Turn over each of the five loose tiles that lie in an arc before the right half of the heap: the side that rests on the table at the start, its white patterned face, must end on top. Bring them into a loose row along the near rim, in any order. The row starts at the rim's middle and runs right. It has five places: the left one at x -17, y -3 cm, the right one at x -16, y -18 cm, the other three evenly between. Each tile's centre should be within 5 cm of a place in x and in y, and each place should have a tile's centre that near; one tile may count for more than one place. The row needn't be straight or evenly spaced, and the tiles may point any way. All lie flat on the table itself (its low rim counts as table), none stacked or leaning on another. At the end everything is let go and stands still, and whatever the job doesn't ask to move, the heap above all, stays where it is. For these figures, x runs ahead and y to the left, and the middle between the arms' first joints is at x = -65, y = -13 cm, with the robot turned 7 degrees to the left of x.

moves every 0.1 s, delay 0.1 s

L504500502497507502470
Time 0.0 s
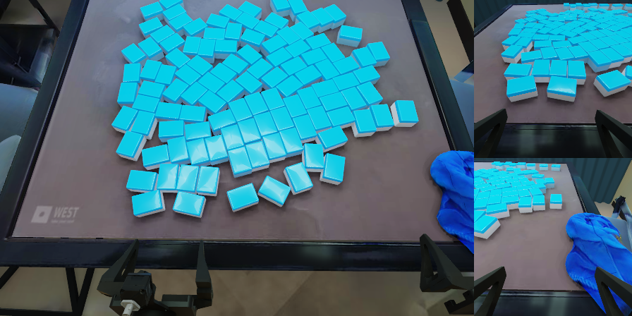C568 R587602261500538593600499500099e598598140 L474604259501538592600502499099e461597139

L509500504494514504470
L511496511495517507483
L521496516495518506500
L530500518494518505500
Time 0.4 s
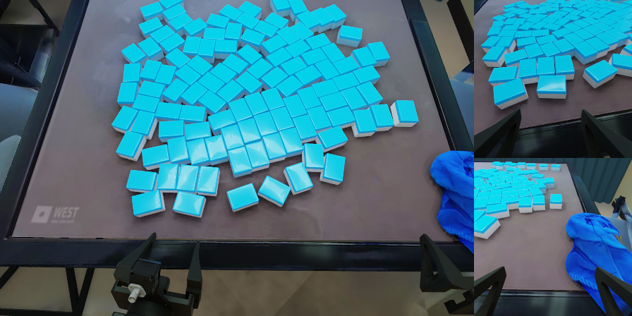C568 R587602261500538593600499500099e598598140 L478603261516546587598506479068e454596144

L531502519493516505500
L522502514495511504500
L523502514496510503500
L527505514494512504500
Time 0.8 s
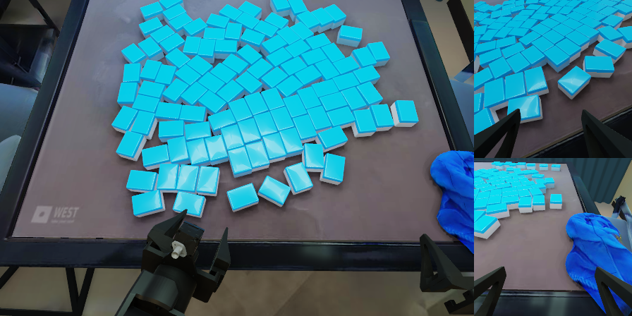C568 R587602261500538593600499500099e598598140 L489603267530554579591509460068e450594158

L528504516495512504500
L528499519496512503500
L531503517494513503500
L531504517495512504500
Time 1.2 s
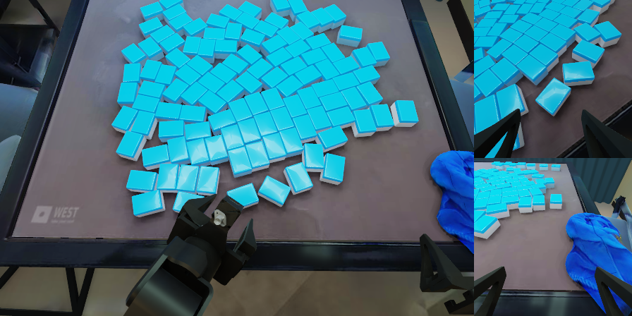C568 R587602261500538593600499500099e598598140 L501603272540561568582510443068e450591170

L532503518495512504500
L537504516493513503500
L533503516494511502500
L532503517494513503500
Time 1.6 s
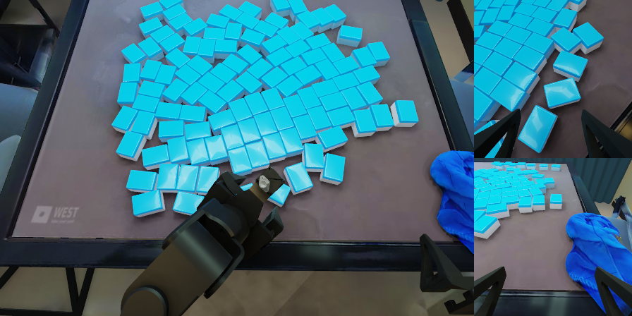C568 R587602261500538593600499500099e598598140 L512603279547568556570510429068e453586186

L531506514493514504500
L526504514494510503500
L522503510495510503500
L519506506494511503500
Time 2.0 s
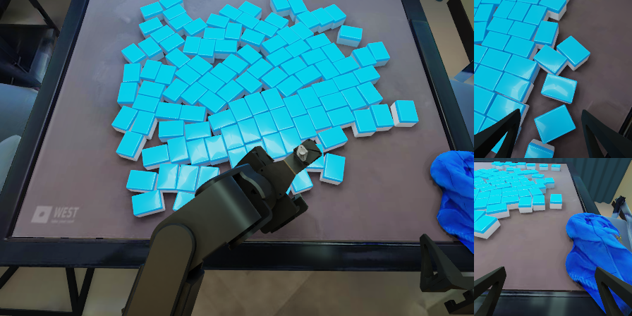C568 R587602261500538593600499500099e598598140 L522603285552574543556508418068e457580199

L516505507495509503500
L514502507496507502500
L513505503495509502500
L511507502494511503500
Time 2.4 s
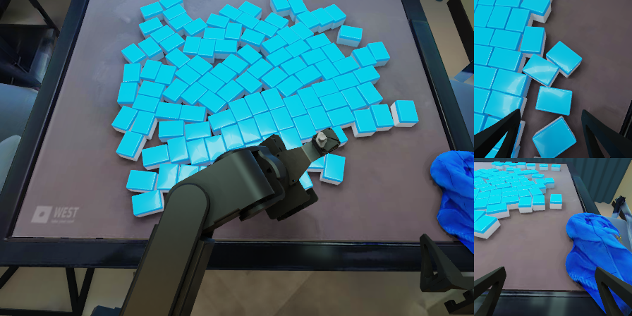C568 R587602261500538593600499500099e598598140 L527603287554578531545505411068e460573208

L508508503494510504500
L507506503496507503500
L506508500498503501500
L505510498
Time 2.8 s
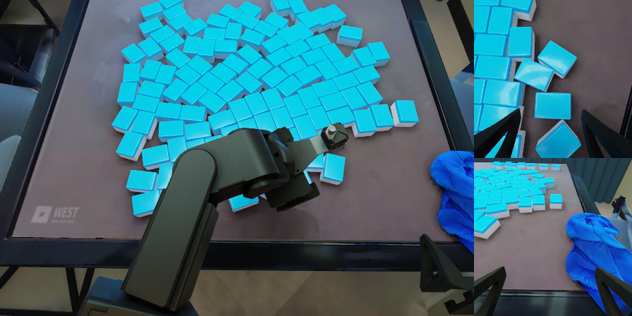C568 R587602261500538593600499500099e598598140 L529605288554582521534501406068e462567215

L504508498
L504505497
L505504497
L505503497
